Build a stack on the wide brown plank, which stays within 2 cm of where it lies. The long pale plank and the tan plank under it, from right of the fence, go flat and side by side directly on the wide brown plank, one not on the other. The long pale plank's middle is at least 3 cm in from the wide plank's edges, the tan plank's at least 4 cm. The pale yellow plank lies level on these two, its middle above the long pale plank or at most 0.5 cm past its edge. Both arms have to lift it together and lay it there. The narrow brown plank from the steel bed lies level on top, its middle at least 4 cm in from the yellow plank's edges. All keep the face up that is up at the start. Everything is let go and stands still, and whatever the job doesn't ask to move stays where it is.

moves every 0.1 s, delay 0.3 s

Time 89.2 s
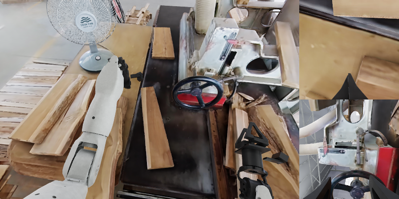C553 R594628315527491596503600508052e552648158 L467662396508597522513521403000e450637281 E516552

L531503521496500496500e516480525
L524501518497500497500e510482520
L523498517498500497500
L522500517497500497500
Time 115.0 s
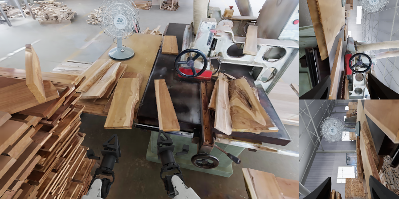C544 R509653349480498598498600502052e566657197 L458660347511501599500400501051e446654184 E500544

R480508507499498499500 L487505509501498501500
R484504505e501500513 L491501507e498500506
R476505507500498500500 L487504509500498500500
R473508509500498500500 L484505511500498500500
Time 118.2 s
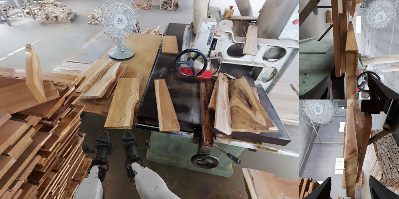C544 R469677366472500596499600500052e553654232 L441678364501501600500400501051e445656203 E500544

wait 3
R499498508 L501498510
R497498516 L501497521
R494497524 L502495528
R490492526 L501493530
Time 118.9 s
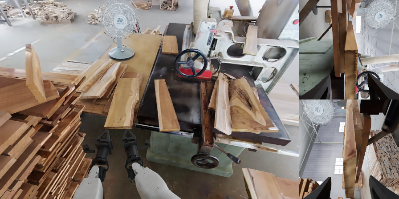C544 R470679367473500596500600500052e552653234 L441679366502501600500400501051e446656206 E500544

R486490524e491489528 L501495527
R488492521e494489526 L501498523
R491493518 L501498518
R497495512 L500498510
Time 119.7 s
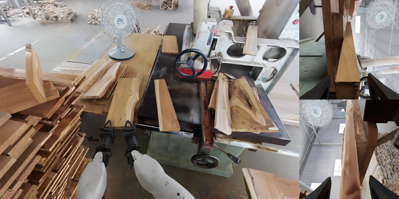C544 R468678381474500597501600500052e548648247 L442677381501500600500400500051e447656220 E500544

R494491510 L501497509
R499493511 L501498509
R498498507 L501498507
R497498503500499500460 L500498503500500501460
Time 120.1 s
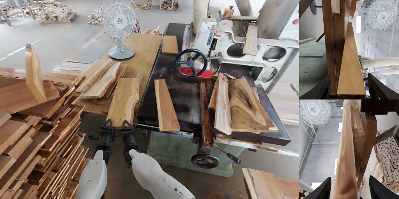C544 R465677383473500596499600500052e547647250 L442678384501501600500400501051e447656223 E500544

R496497500500499501460e502497504 L500498501500500501460
R496496500500499501461 L499499500500500500462
R496498500499499500479 L499499500500500500479
R495498500499499500479 L499499499500500500479
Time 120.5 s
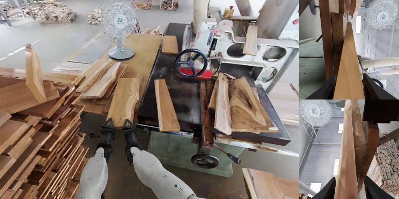C544 R466677385474499596499600501022e547646252 L442677386502501600500400501022e447655224 E500544

R495498500499499500479 L499499499500500500479
R496498500
R497499500
R497499500
R498499500
R498499500
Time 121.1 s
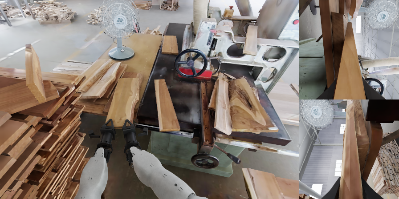C544 R466677385474499597499600501023e548646253 L442677386502501600500400501022e447655224 E500544

R498499500
R497499500
R497499500
R497486500502499500490 L501486500502500500490
R497474500504499500490 L500474500504500500490
R497466500505499500490 L501465501506500500490
R497460500508499500490 L501458501509500500490
R497465501508499500490 L502464501508500500490
R496470502508499500490 L502468503508501500490
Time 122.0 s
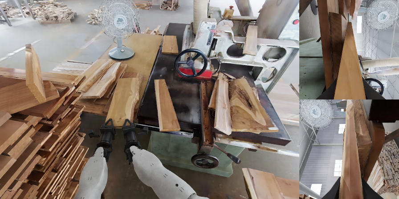C544 R466675384473502596500600498023e549646252 L442675385501502600500400502022e447656223 E500544

R495474503508500500490 L502472504508501500490
R495476503507500500490 L502475504508501500490
R495476503507499500490 L502475504508501500490
R495476503507499501490 L502474503508501500490
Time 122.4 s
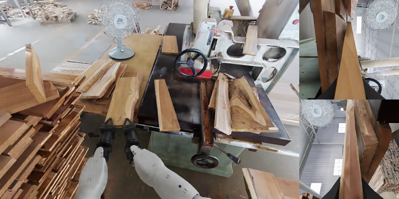C544 R466673384473501596500600499023e551647252 L443673384501502600500400502022e447656222 E500544

R495479503506499501490 L502477503506500500490
R496485502504500501490 L502483503504500500490
R498492501 L501491502
R499498499 L502496501
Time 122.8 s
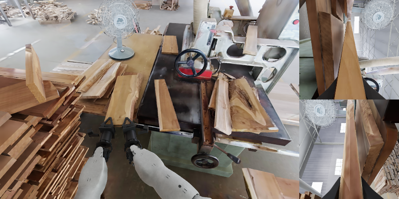C544 R466669384473496596500600504023e551647252 L442669385501497600500400497022e447656222 E500544

L501499500
Re503498502
R514498494 L515497495
R529495491499500500490 L529494491499500500490
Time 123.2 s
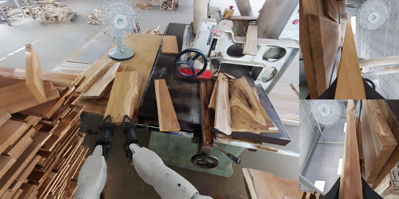C544 R465667385473494596500600506023e553647253 L442667385501495600500400495022e447656222 E500544

R538492488499499500490 L538493487
R529497490 L530499490
R529501490e523507483 L528502490497500499490
R530500489e524507481 L530500489
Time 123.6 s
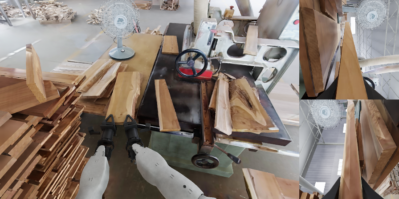C544 R473664383474495596499600505023e558648251 L449664383500494600501400494023e449656220 E500544

R536497486500499499490 L536496486
R526498489 L528498490
R527500490 L528500491
R530501490499498500490 L530501489498499501490
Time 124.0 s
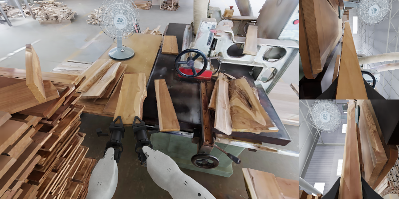C544 R484663379474496596499600504023e569651245 L460664380500496600500400496023e454657217 E500544

R536500487 L536499486
R527501490e521502483 L529501490
R527502490e518502482 L529503490499499500490
R529502489499498500490 L530502489
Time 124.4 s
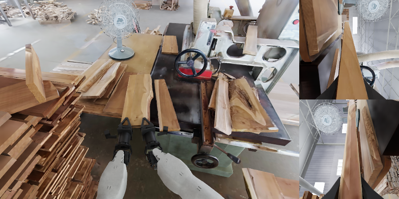C544 R497663376472496596499600503023e580652240 L473663376499497600500400497023e461657213 E500544

R536501487 L537500486e510499492
R527501490 L529501490e503499496
R527502490500498499490 L527502491500499500490
R529502489 L530501489
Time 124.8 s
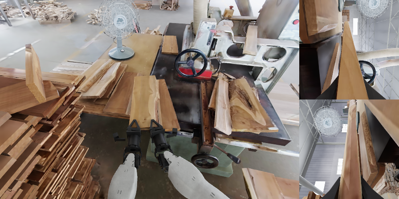C544 R507663373471497596499600503023e587653235 L483663373498497600500400497023e465657211 E500544

R535502487e524497478 L536501487e509498495
R537505486e523497476 L540504487500500501490e507498497
R536509486499499500490 L537508488
R529508489 L529507490499500501490
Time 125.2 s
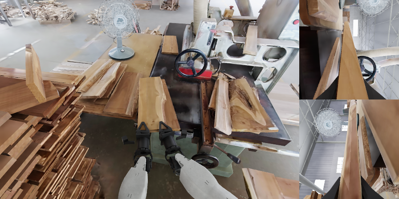C544 R520663369470497595500600503023e598652229 L496664368496498600499400497023e469657209 E500544

R523511491 L525510492
R517513492499498500490 L519513493499500501490e498499503
R514514494 L514513495e492500505
R508515496e498500492 L509514497
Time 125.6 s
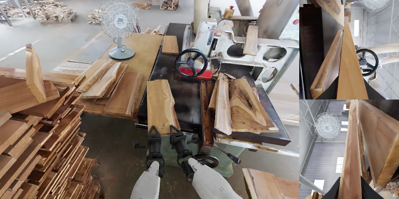C544 R531667366470498595500600503023e604651223 L507668365496498600499400498023e471657209 E500544

R504512498e494502494 L504511499
R501511499 L502510500
R501509499 L502508500e492499506
R502509499 L502509500e490499507
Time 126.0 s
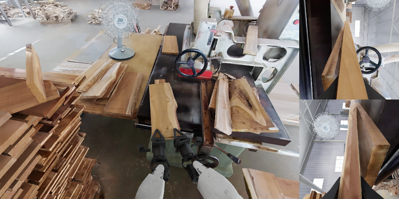C544 R533671365469498595500600502023e605651222 L509672364496499600499400499023e469657210 E500544

R502511499 L502510500
R501512498 L501512500
R501513498 L501513500
R501511499497500500490 L501511500497500502490
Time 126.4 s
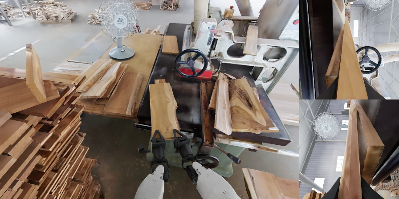C544 R533673365469497595500600504023e603651221 L509674364496498600499400498023e468657211 E500544

R501509499497500500490 L501509499497500502490e497499502
R501508498497500500490 L501508500497500501490e497499502
R501508498497500500490 L501508499497500501490
R502508498497500500490 L501508499497500501490
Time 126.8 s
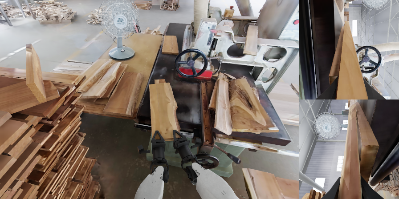C544 R533674365469496595500600504023e603651221 L509675364496497600499400497023e467657212 E500544

R501508498497500500490 L501508499497500502490
R502507498 L501507499497500501490
R502506499 L501506499
R502505499 L501506499
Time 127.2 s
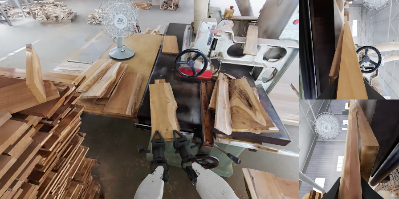C544 R533674365469496595499600504023e603651221 L509675364496497600500400497023e467657212 E500544

R502504499 L501505499
R501503499 L501504499
R501502499 L501503499
L500503499
L500503499
R500500500500500500530 L500502499499500500531
R500499500500500500530 L500502500499500500531
R500499500500500500527 L500501500499500500527
R500499500499500501508 L496500500500499500508
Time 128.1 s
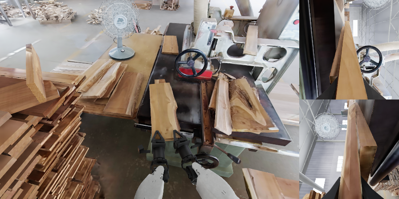C544 R533674365469497595499600503034e603651221 L510675364497498600500400498035e467657212 E500544

L495500500
L497500500
L498500500
R502499487 L499500486
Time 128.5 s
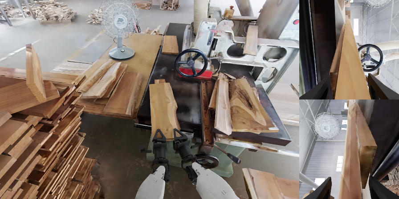C544 R533675365469497595500600503051e603651221 L511675364497498600500400498051e467657212 E500544

R504499474 L499500473
R505502467 L498502467
R508506470 L500506469
R507504477 L499504476
R504500487 L498499487
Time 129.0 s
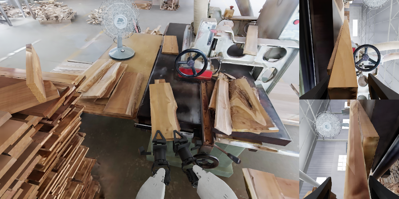C544 R533674358467497594498600503051e605651217 L511674358497497600499400497051e466657207 E500544

R502498490e500499489 L499498490
R503497491e499499489 L499497490
R503498493e500499491 L499497492e486499500
R501501492 L500501491e486499499
